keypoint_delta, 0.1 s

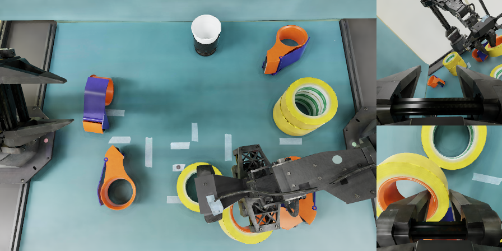R 94 571 20, -14 99 -3, -16 1 99, 26. L -207 353 139, 100 -1 -3, -2 62 -79, 55. Camera 679, -4 96 28, 100 4 0

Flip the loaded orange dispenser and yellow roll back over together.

R489513474535503531545503480 L504499502500506498500501505
